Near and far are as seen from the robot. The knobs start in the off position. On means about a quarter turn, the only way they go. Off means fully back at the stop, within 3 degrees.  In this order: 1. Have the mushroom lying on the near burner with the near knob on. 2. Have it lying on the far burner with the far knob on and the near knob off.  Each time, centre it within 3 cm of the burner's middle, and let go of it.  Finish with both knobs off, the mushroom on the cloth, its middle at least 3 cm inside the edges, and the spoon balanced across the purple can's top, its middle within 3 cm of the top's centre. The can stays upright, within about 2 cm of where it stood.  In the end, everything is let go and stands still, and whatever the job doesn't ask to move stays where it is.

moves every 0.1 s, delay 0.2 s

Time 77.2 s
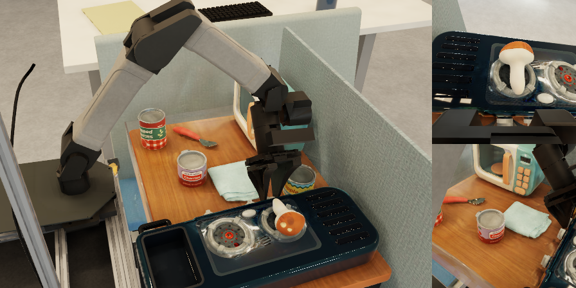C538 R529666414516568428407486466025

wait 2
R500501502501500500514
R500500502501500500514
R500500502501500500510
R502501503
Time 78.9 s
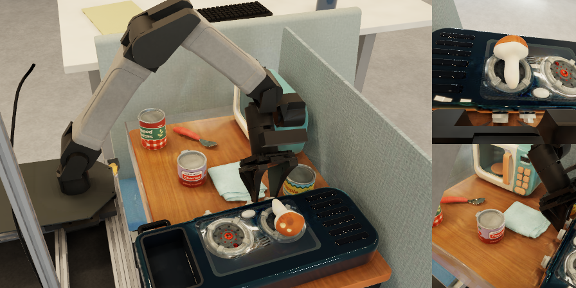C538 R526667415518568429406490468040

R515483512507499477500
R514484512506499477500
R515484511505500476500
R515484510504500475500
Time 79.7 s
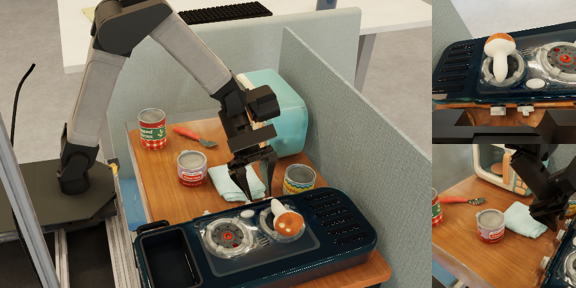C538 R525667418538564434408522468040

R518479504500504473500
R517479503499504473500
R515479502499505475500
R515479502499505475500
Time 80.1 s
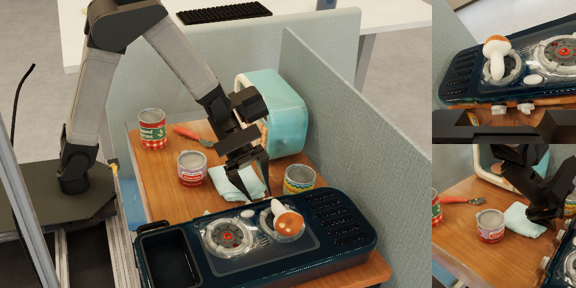C538 R526667418547556432412537470040

R515479502498505476500
R513482502498505478500
R511485501498506480500
R510488501497506481500
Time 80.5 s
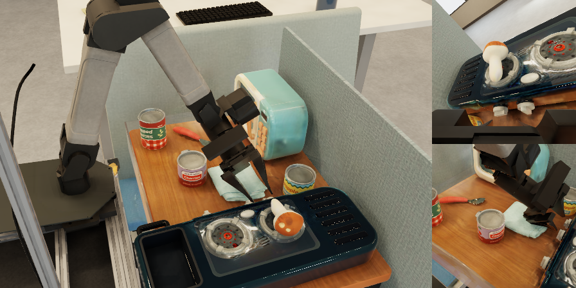C538 R527665418553546429418551472040

R506494499497506484500
R502499498496505488500
R502498498497504491500
R503496500498502493500
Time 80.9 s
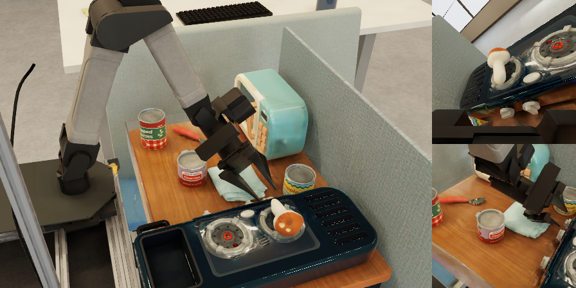C538 R528664418555537425424560474040

R504495501499501494500
R503496502499501496500
R502498502499501497500
R501499502
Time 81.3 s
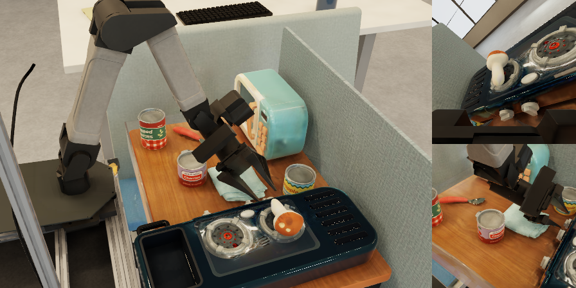C538 R529663417555534424427563475040

hold
R502498500
R502499500
hold
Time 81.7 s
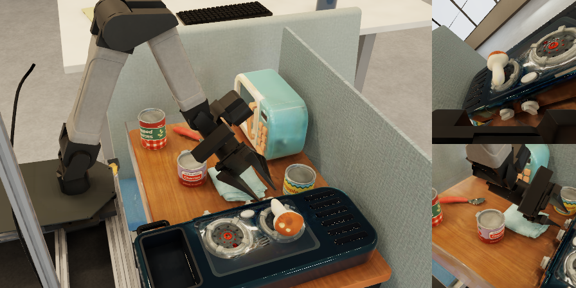C538 R529663417555532423428564475040

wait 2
R502502500
R503505499502501499500
R504506498
R505504497
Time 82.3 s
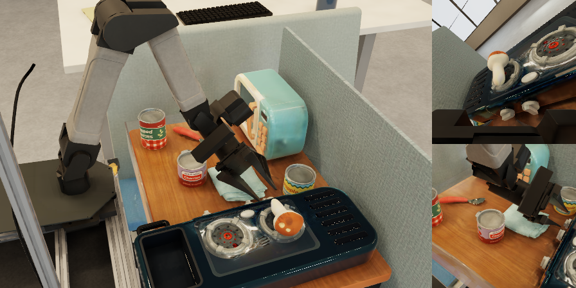C538 R529664417555532423428564475040

R506501496
R506499495
R506500493
R504502491
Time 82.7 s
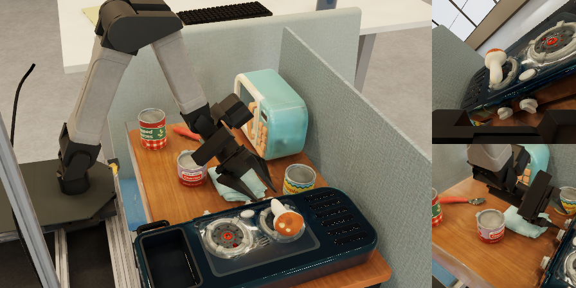C538 R529665417555532423429566476040

R502504492
R500505493
R498506495501499503500
R498506495501499503500
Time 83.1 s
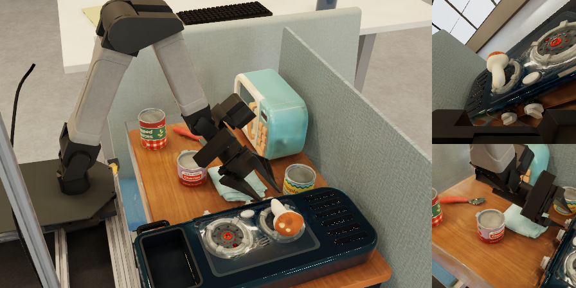C538 R531664416555531422430568477040

R498506495501499503500
R498506495501499503500
R498506495501499503500
R497505496
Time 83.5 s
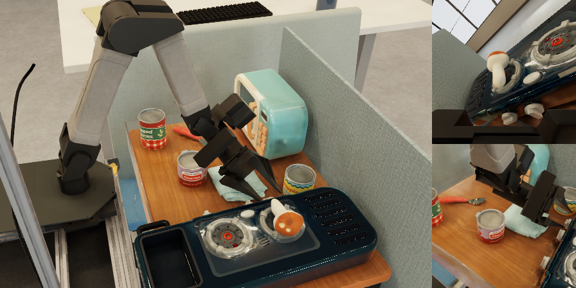C538 R531664416556531423430568477040

R497504496
R496504497
R496503497
R496502497
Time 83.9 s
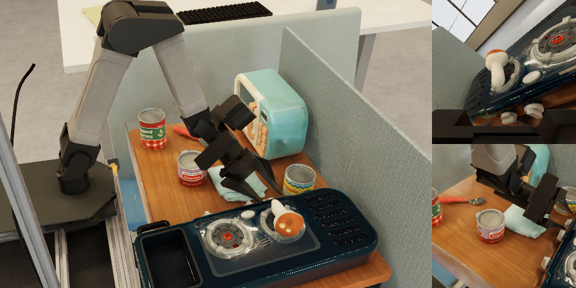C538 R531665416556533424430567477040

R497502497
R498501499
R500499503
R500499503
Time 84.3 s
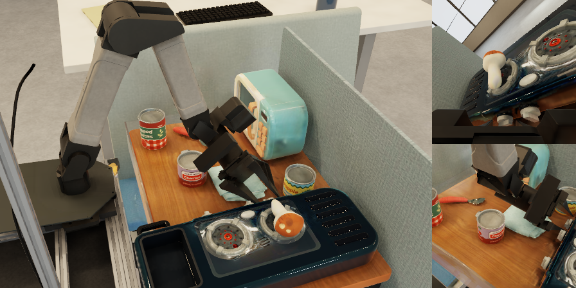C538 R530665414555533423428566477040

R500499503
R501499502
R501499502
R501498502
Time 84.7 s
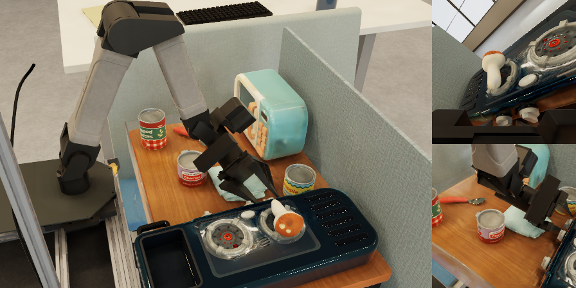C538 R530666414555533423428565477040

R501498502
R502498502
R502498502
R502498502
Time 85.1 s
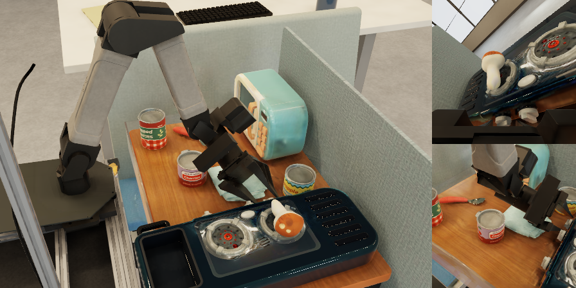C538 R530666414554533423428565477040

R502498502
R502498501
R502498501
R502499500
R502498500
R502499500500500499483
R502499500500500499483
R502499500500500499493
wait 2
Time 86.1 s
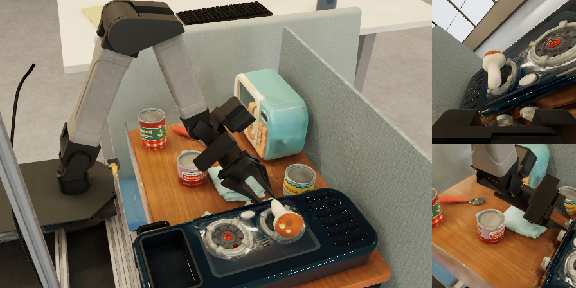C538 R530666414555533423428565477025

hold
R500500500500499504500
R498502499500498508500
R497503499499497512500
R496503500500496514500
R495503500501496517500
R494503500502495520500
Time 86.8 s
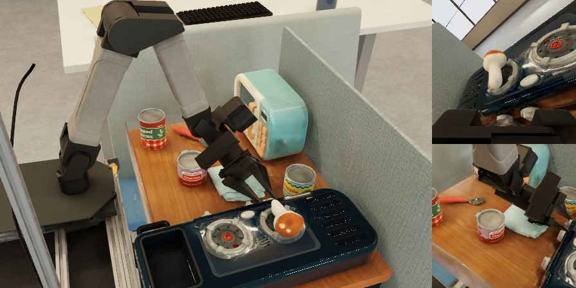C538 R530666414553534423424560474025

R493503499504495522500
R492504500505494523500
R490504500505495523500
R489504500505495523500
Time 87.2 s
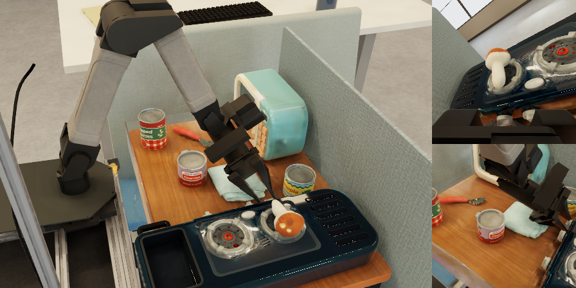C538 R530666414549541423416546471025

R488504500505496524500
R488504500506496524500
R487505500505497524500
R487506500504497524500
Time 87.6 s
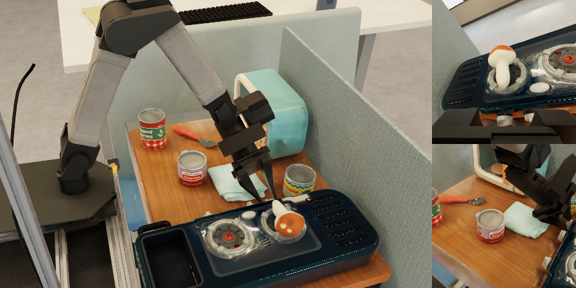C538 R530666414543550425410531469025

R486507500503498524500
R486507499503498524500
R486507499503499524500
R485507500504499524500
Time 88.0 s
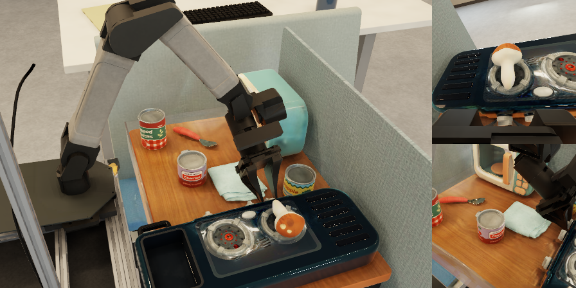C538 R530666414534558426406514468025

R486506500504500523500
R487505500504501522500
R488505500504501520500
R489505500504501517500
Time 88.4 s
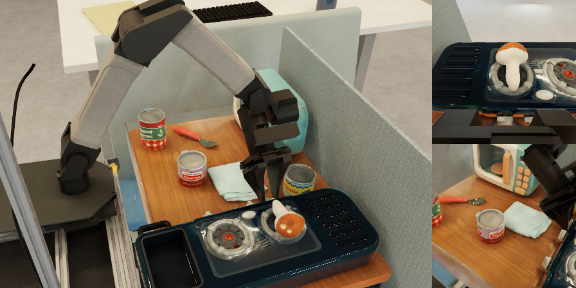C538 R529666414523563426406496467025

R493503501505502513500
R496501502505502510500
R496501502505502507500
R496502502505502504500
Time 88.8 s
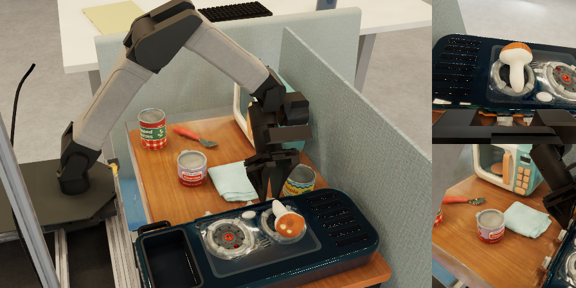C538 R529666414515565426407484467025

R496502502504502502500
R496502502504502502500
R496502502504502502500
R496502502504501502500
R496502501503501502500
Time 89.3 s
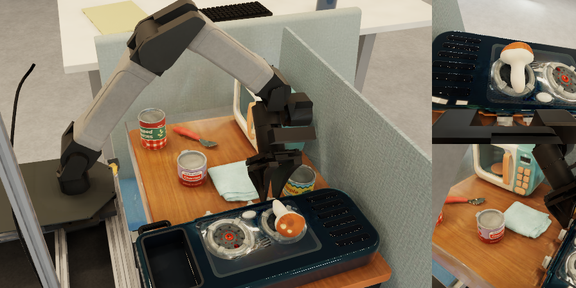C538 R529666414514566426407483467025

R496502501503501502500
R496501501502501502500
R496501501
R497501501
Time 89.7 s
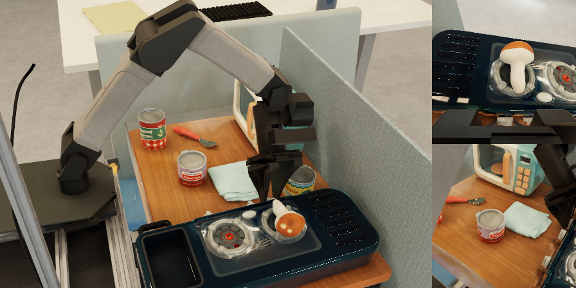C538 R529666414513568428407483467025

R497501501
R497501501
R497501501
R497501500
R498501500
R498500500
R498501500
R498500500
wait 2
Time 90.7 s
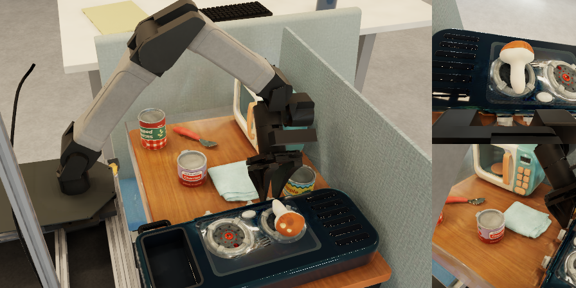C538 R529666415512569428407483468025

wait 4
R499500499500500501518
R499500499500500501518
R500500499500499500511
R505499499
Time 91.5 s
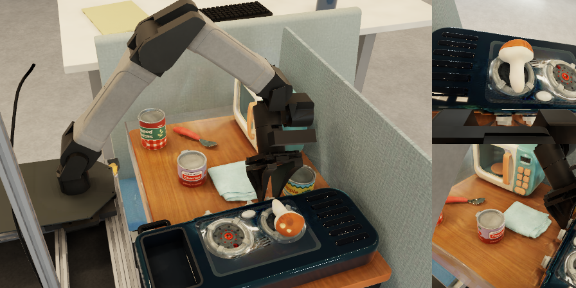C538 R527666415510570429407481468046

R506499499499499497500
R506500499499499497500
R506499499499499497500
R505499504500500496500
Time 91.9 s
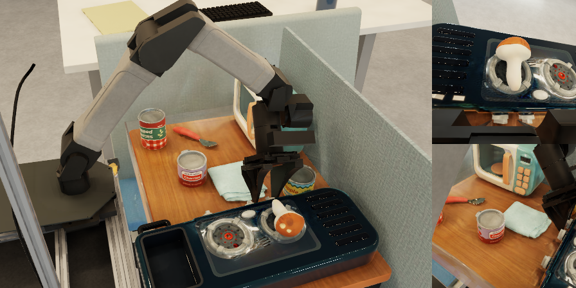C538 R527666415509570429407480468042

R502498508501501496500
R500498509501501497500
R499498510501501497500
R498498508
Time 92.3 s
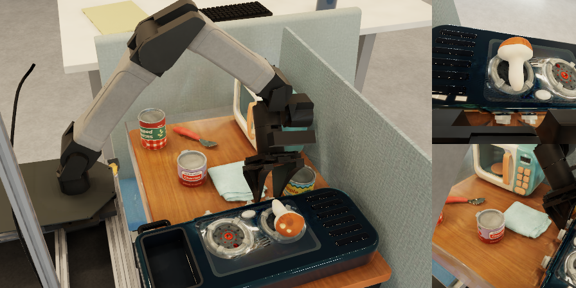C538 R528666415511570429407482469042

R498498506
R498497504
R500496503
R499496503
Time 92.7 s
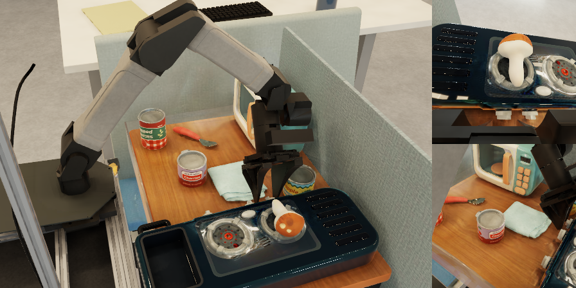C538 R527667416511570429407483468042

R499496503
R499496503
R500496503
R500496502
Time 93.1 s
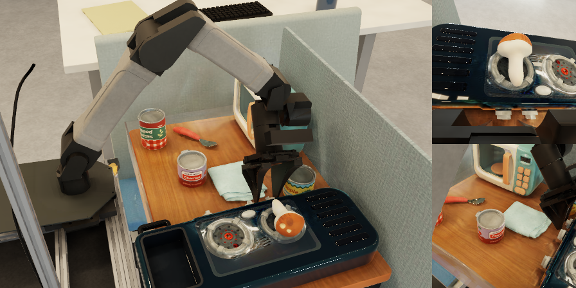C538 R527667417511570429406483469042

R500496501
R500496501
R500496501
R500496500
R500497500
